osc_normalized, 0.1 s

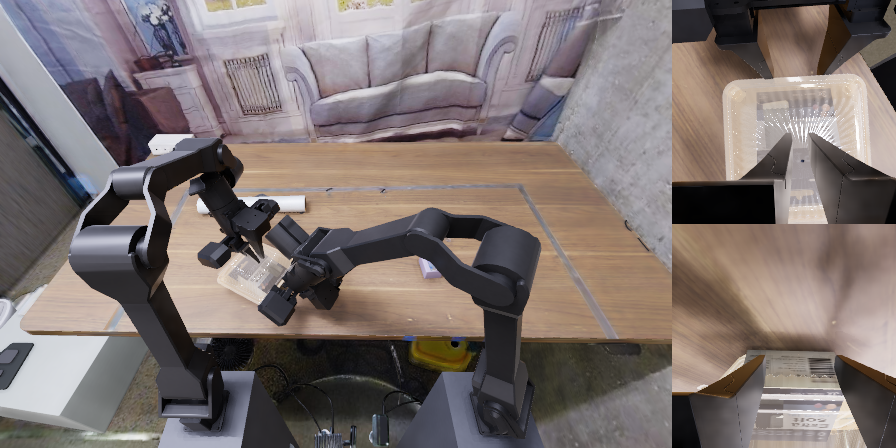R 235 139 33, 25 48 -84, -89 45 -1, 47. L 271 192 100, -19 -33 -93, -86 50 0, 11. Camera -146 5 631, 69 3 -72, 1 -100 -2

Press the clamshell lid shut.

[0.000, 0.000, 0.000, 0.000, 0.000, 0.000, -0.10, 0.032, 0.102, 0.074, -0.003, -0.008, 0.000, 0.71]
